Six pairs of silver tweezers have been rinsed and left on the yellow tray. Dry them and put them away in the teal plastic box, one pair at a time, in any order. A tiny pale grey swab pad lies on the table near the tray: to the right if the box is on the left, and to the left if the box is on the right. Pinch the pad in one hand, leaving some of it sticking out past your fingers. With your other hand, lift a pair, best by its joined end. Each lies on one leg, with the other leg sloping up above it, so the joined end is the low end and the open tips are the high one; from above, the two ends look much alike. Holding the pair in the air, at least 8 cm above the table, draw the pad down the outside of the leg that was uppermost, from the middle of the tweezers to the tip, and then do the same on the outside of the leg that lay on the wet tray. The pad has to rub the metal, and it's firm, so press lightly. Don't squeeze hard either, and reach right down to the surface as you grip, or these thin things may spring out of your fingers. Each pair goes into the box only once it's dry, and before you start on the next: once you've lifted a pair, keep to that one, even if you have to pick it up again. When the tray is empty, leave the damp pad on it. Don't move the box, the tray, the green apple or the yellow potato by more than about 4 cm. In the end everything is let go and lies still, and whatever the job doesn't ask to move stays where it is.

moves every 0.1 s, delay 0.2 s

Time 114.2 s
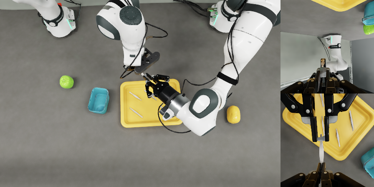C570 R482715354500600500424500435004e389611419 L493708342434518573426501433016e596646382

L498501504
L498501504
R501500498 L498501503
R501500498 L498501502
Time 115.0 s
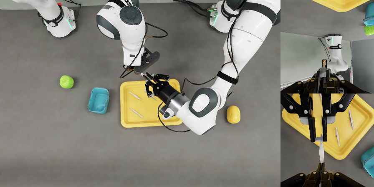C570 R482715354499600500424500435004e388611419 L493708343434519573426501433016e596645383

R502500499
R502500499
R502500499
R502500499
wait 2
L503500497
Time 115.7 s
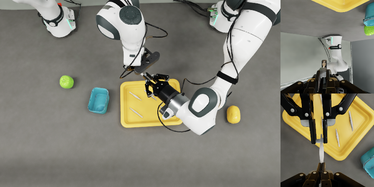C570 R483714354500600500424500435004e388611419 L493708343434519573426501433016e596645383

L505499495499499500490
L509498491
R499501502 L512497488499497500490
R499501502 L516496483499496500490
R498501502 L520495480500496500490
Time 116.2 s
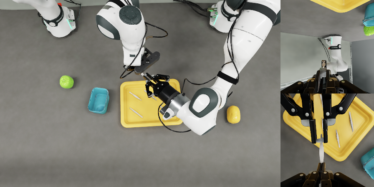C570 R483714353500600499424500435004e388611419 L494708342434519573426501432016e596645382

R498502502 L516496486494499506490
R498502502 L511497492487502512490
R498503502 L505503497471506525490
R498503502 L501507499459509535490
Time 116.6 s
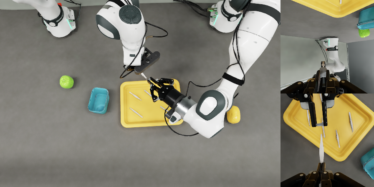C570 R483714353501600499424500435004e388611419 L498710337431521570428497430016e599644382

R499503502 L500509501453510541490
R499502501 L501503502463508533490
L503503502462507534490
L504498502472505525490
